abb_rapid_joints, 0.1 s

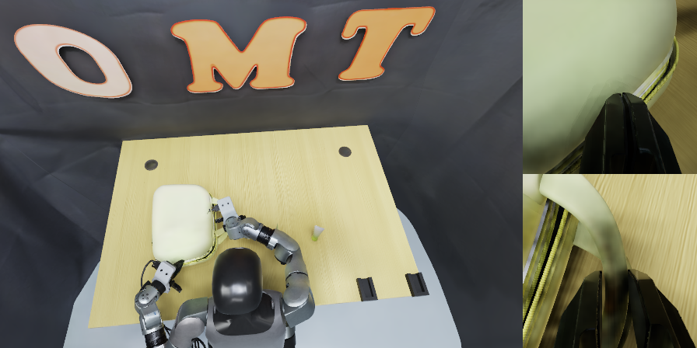R joints -81 -11 51 21 93 40 -56, 368 69 97, 67 22 -70, 32 -95 1, 15. L joints 28 28 46 -40 -24 26 -61, 180 224 119, 75 -49 -44, -58 -81 -10, 0. Camera -84 -29 1156, 50 -3 -86, -5 -100 1
T_ROB_R: MoveAbsJ [-80.9,-10.9,50.5,21.0,92.6,39.6,-55.8], vmax, fine, tool0;
T_ROB_R: g_MoveTo 14.5;
T_ROB_L: MoveAbsJ [27.6,27.8,45.8,-40.5,-24.5,25.9,-60.6], vmax, fine, tool0;
T_ROB_L: g_MoveTo 0.0;

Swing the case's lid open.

T_ROB_R: MoveAbsJ [-79.1,-13.0,47.4,20.2,91.0,42.4,-54.7], vmax, fine, tool0;
T_ROB_R: g_MoveTo 0.0;
T_ROB_L: MoveAbsJ [25.2,28.7,42.0,-41.9,-23.1,26.8,-58.7], vmax, fine, tool0;
